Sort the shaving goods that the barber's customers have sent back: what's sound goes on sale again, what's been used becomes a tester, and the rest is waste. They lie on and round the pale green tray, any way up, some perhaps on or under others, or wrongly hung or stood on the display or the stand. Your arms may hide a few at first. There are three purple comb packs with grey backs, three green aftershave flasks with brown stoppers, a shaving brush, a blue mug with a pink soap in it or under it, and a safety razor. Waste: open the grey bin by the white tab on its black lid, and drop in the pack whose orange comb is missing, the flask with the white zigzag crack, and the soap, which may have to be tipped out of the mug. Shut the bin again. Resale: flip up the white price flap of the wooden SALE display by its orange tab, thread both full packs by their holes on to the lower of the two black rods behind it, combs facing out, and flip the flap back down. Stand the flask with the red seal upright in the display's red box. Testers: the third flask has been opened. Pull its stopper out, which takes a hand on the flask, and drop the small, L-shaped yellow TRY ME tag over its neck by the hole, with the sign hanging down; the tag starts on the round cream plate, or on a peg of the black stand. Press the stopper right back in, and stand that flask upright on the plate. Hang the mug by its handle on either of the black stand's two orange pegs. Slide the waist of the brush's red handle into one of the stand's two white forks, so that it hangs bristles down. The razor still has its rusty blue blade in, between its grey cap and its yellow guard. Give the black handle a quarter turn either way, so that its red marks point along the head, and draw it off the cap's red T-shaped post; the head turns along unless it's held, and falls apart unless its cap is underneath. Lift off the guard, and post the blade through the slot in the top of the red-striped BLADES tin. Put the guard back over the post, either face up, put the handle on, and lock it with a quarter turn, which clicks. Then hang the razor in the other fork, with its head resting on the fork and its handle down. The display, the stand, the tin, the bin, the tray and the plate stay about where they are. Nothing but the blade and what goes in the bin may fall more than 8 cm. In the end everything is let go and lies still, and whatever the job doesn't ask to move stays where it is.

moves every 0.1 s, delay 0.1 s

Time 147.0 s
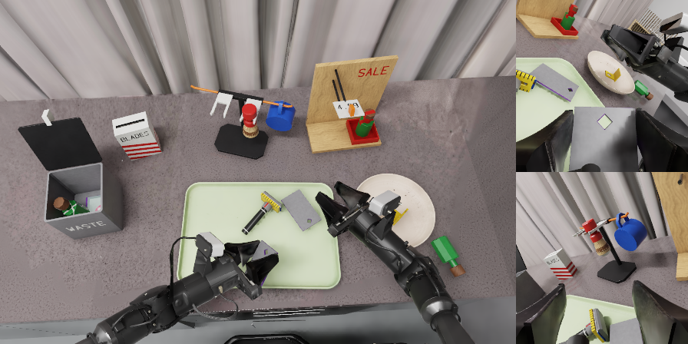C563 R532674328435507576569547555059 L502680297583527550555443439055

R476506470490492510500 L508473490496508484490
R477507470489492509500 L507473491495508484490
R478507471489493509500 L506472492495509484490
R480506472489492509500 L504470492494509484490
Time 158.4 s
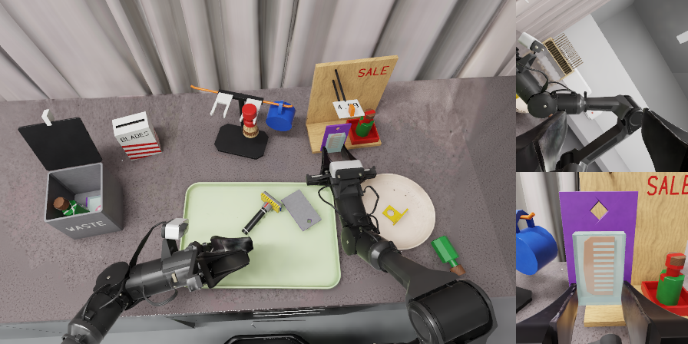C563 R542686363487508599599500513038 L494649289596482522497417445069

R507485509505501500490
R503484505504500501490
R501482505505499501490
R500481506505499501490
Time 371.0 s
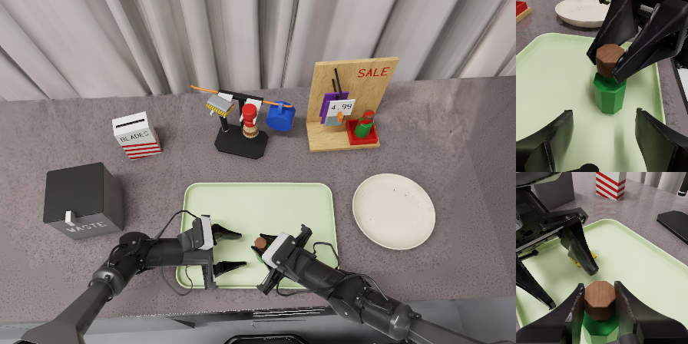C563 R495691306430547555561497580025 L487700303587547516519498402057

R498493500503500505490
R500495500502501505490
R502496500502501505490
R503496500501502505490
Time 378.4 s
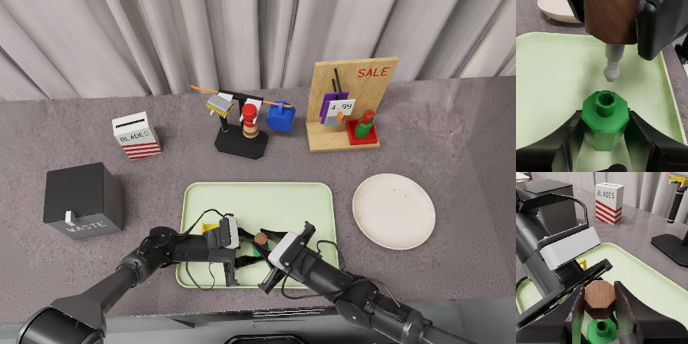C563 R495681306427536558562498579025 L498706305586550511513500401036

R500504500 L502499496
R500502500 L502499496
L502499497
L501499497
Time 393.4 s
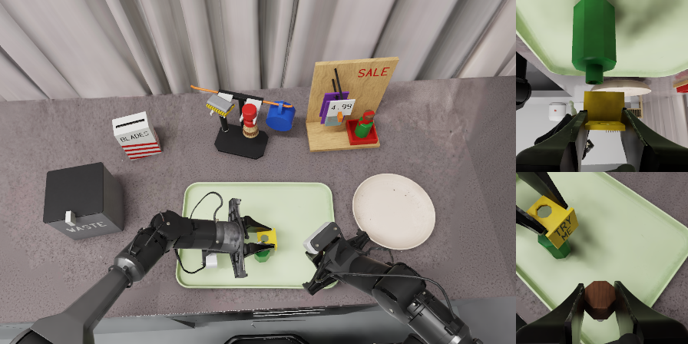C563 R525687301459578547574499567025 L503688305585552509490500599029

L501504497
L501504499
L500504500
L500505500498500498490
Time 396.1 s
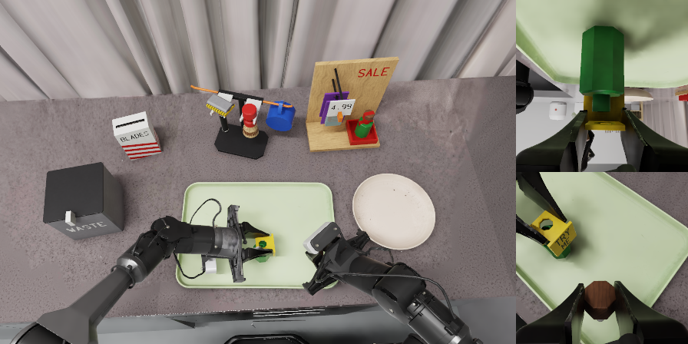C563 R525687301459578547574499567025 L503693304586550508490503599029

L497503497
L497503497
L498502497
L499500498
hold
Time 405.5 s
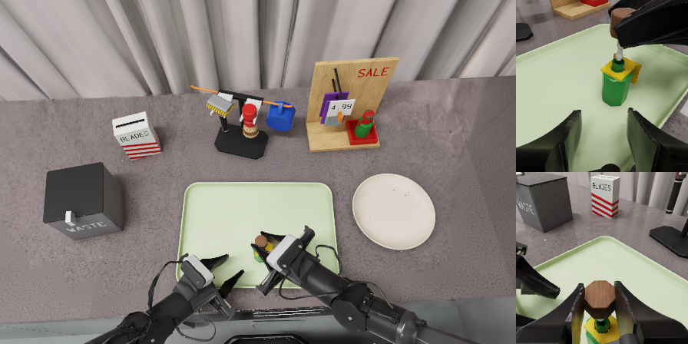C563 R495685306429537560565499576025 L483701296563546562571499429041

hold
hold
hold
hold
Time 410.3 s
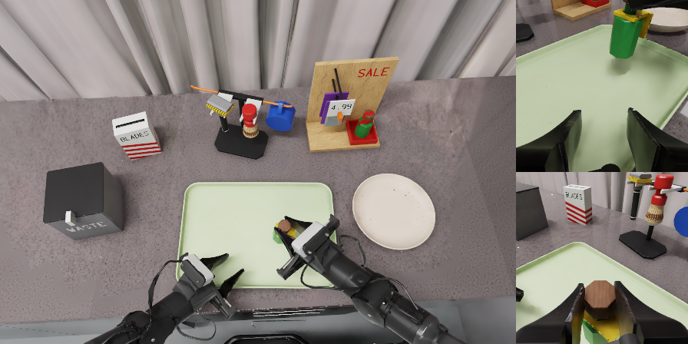C563 R510681314436534569573497569025 L483700296563546563571498430041

R540498515501510502490
R540497515502511502490
R536496514502509502490
R536497513501509502490
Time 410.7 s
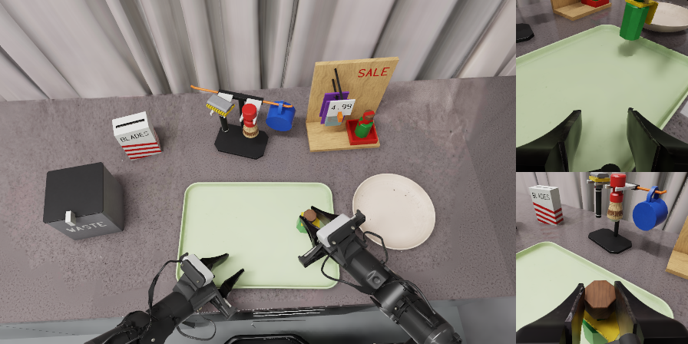C563 R523681319446532578581496559025 L483700296563546563571498430041

R538499513500510503490
R540501513499511502490
R543502513498512502490
R545502513497512502490
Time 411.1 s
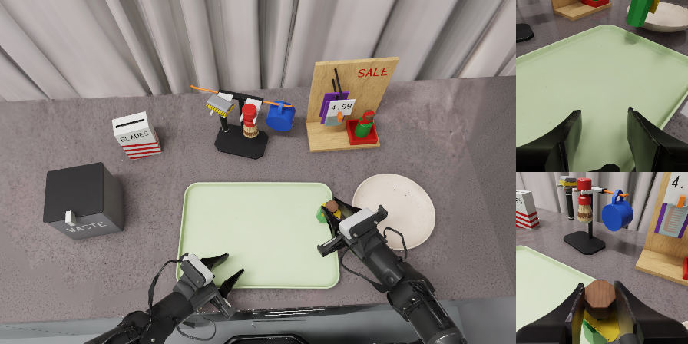C563 R535680324453529583586494550025 L483700296563546563571498430041

R547502512496513502490
R535501509497510502490
R537501509496511502490
R543499511496513502490
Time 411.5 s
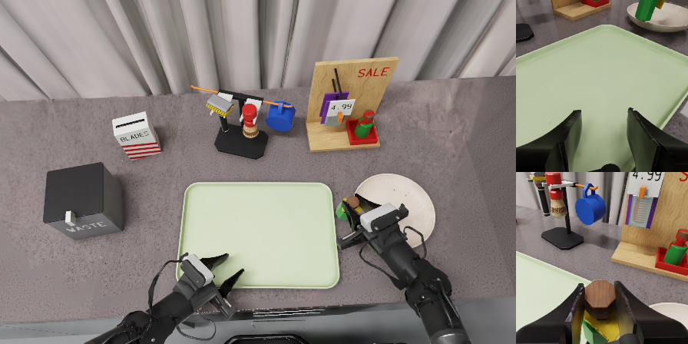C563 R547681326459532586590495544025 L483700296563546563571498430041

R552499513495516502490
R543500512496515502490
R545501512496515503490
R551501512496516503490
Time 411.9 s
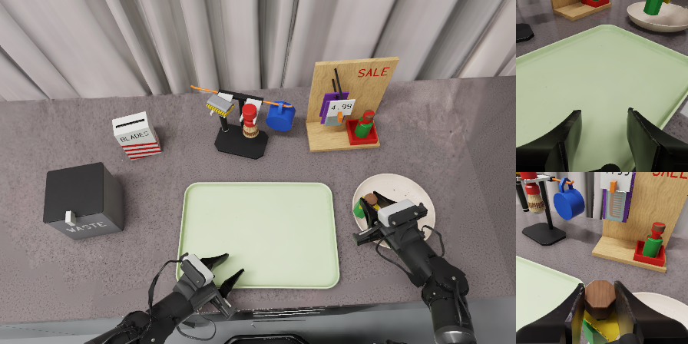C563 R556681328466535587592494539025 L483700296563546563571498430041

R551500512496516503490
R551499512497516503490
R551497512498517503490
R545500511500516503490
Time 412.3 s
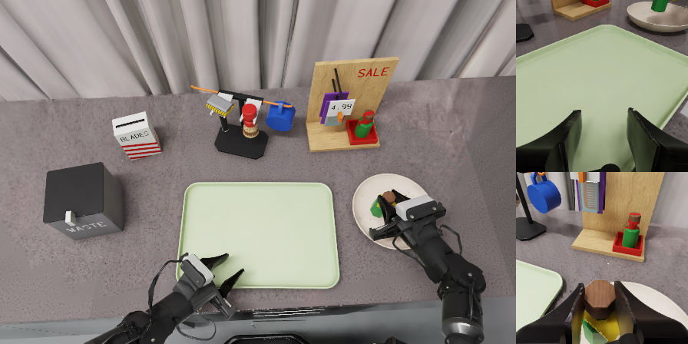C563 R569682329473539588595495531025 L483700296563546563571498430041

R538503510501514502490
R528510509501512502490
R523514509502511503490
R520513508501511504490
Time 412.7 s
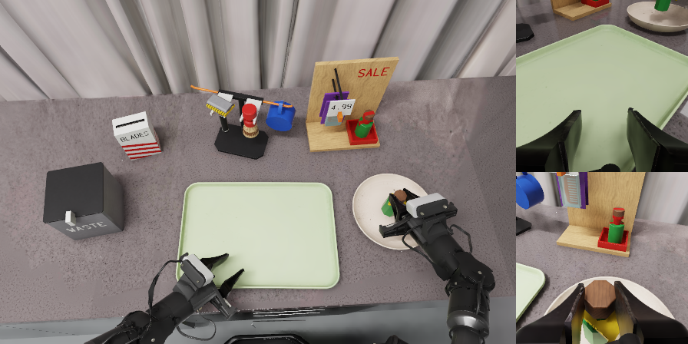C563 R573683330476540588596494529025 L483700296563546563571499430041

R520512507500511505490
R519511506500511505490
R518513506499511505490
R518512506499511504490
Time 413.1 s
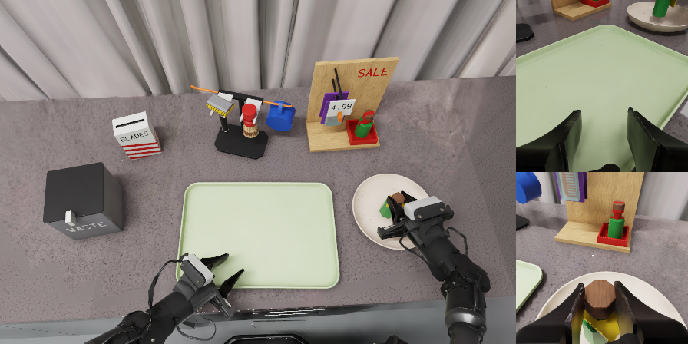C563 R573688330476539589596495528025 L483700296563546563571499430041

R518511505499510504490
R518509505499510504490
R517506505499510504490
R517505506499510504490
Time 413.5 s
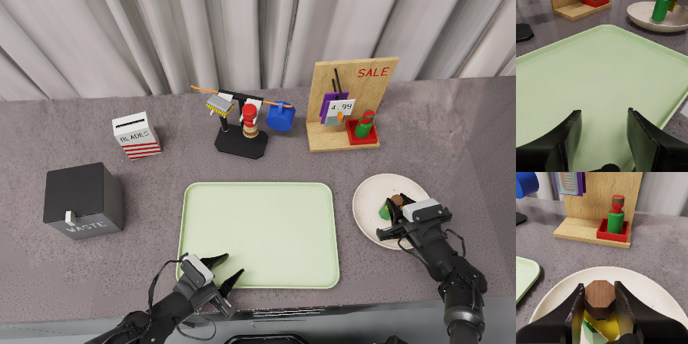C563 R573690330476540589596495528025 L483700296563546563571499430041

R516505506500510504490
R516507505500510504490
R516509505499510504490
R516508505498509504490
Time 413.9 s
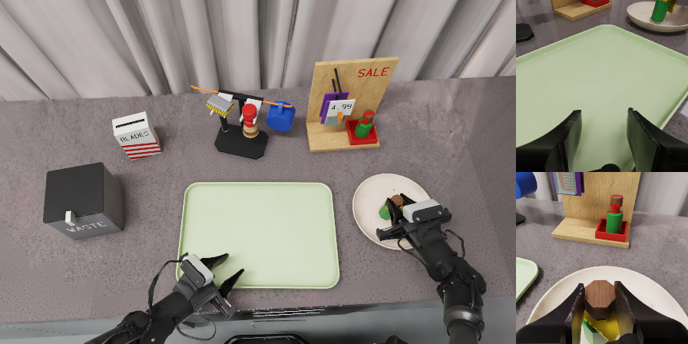C563 R574691330477539589596495527025 L483700296563546563571499430041

R516506505498509504490
R516504504499509504490
R515504504499509504490
R515504504499509503515
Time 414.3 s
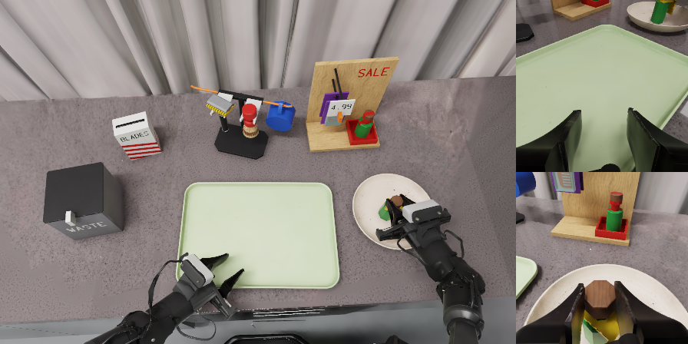C563 R574691331477540589596495527025 L483700296563546563571499430041

R515503504499509504515
R513503504499508503511
R509503502499505502500
R505502501499503501500
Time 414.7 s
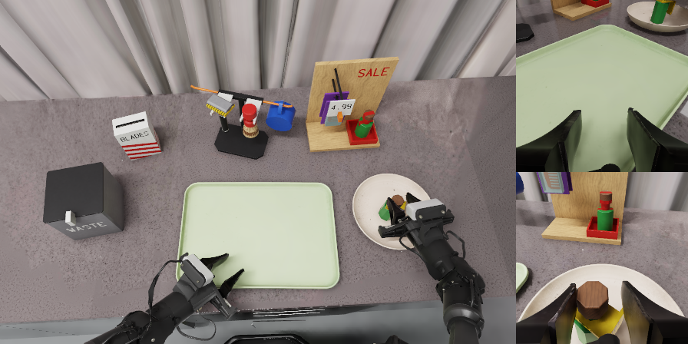C563 R577692332482539590598498521039 L483700296563546563571499430041

R502502500
hold
hold
hold
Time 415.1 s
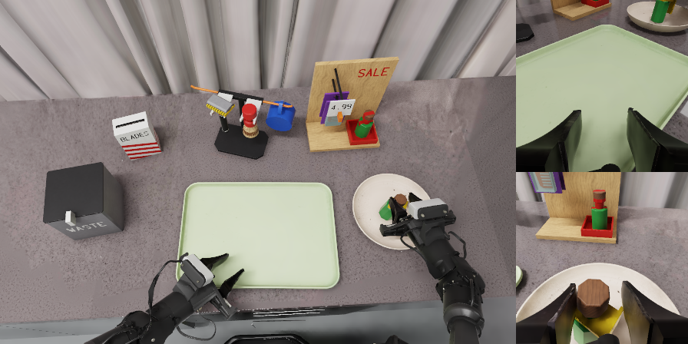C563 R578692332483540590598498519039 L483700296563546563571499430041

hold
R497498489499498501500
R495496478498496501500
R495491471499495501500
R495488471501495500500
R496488476501496500500
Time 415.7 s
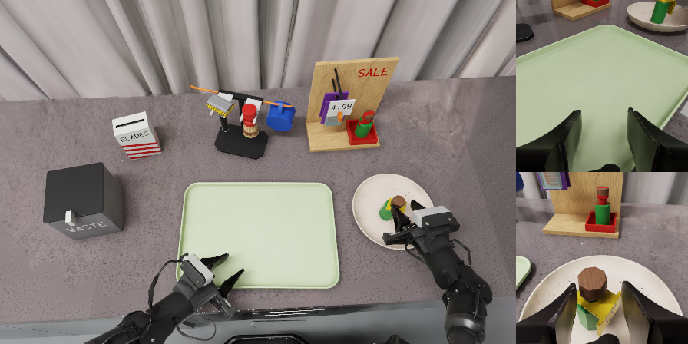C563 R578691326481541589598500521039 L483700296563546563571499430041

R500491481501499500500
R503493485501502500500
R506494489502503500500
R506496491502503501500
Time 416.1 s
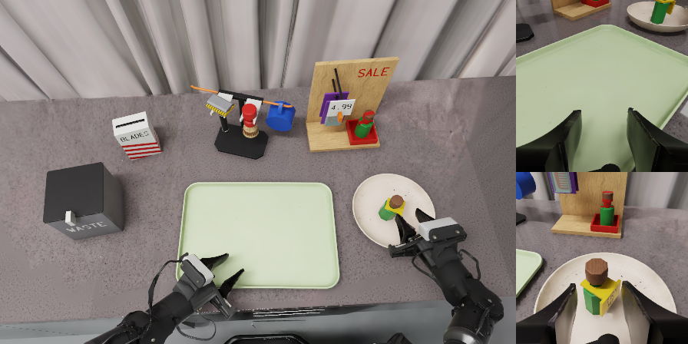C563 R578688320480540590597498523039 L483700296563546563571499430041

R506497492502503501500
R506497492501503501500
R506497493501503500500
R505497494501503501500
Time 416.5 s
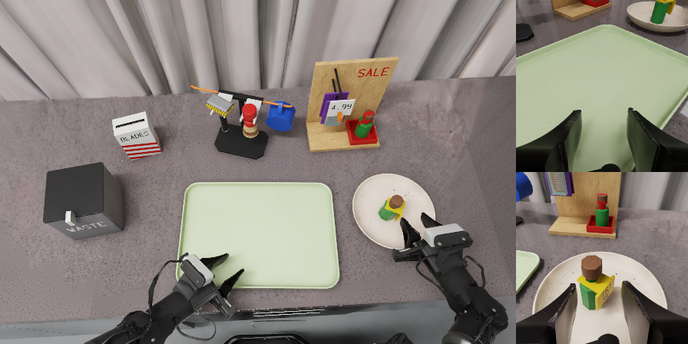C563 R580687317482538591598498520039 L483700296563546563571499430041

R504498496
R503499498
R502500499
hold
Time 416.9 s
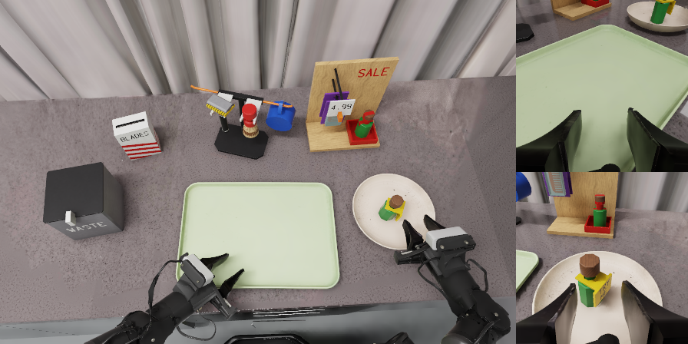C563 R581686316483538591598497519039 L483700296563546563571499430041

R502500500
R502500500
hold
R502499501
R501498501
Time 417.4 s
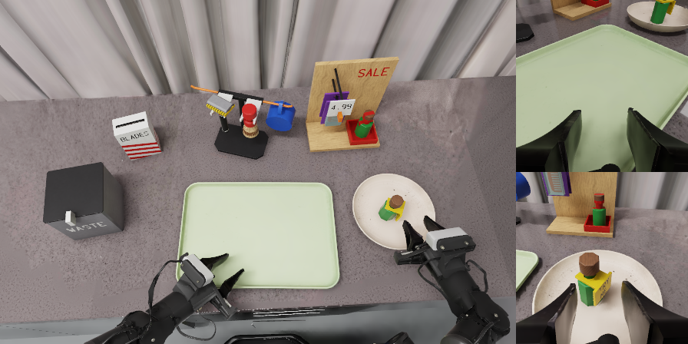C563 R581686316484538591598498519039 L483700296563546563571499430041

hold
hold
hold
hold
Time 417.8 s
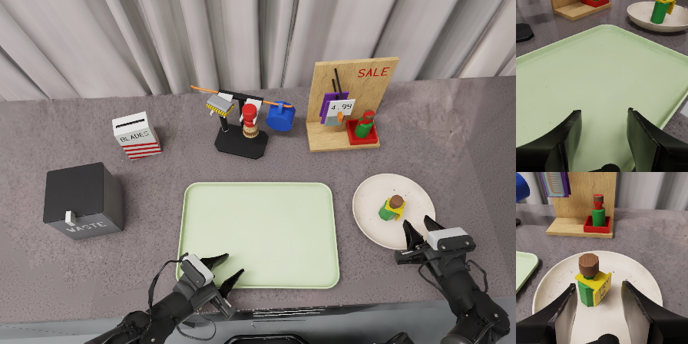C563 R581686316484538591598499518039 L483700296563546563571499430041

hold
hold
hold
hold
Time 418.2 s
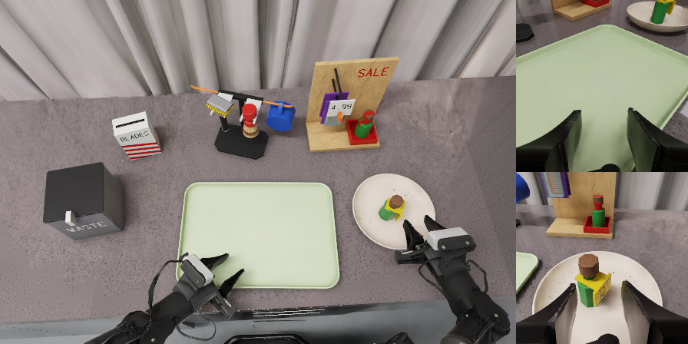C563 R581686316484538591598499518039 L483700296563546563571499430041

hold
hold
hold
hold
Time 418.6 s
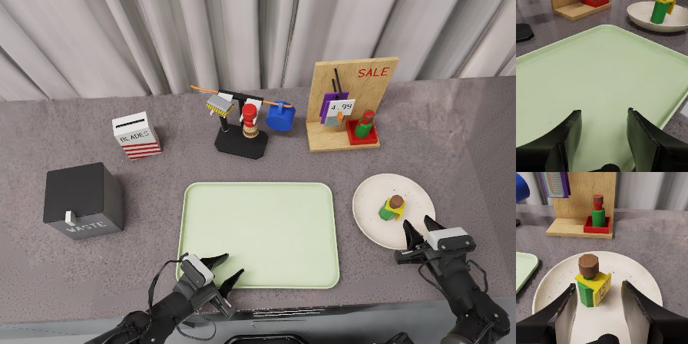C563 R581686316484538591598499518039 L483700296563546563571499430041

hold
hold
hold
hold
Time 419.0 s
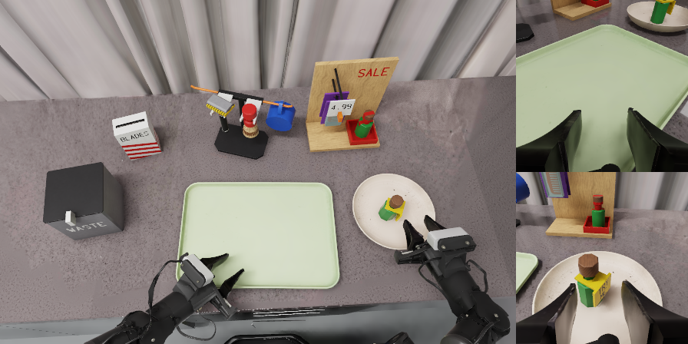C563 R581686316484538591598499518039 L483700296563546563571499430041

done
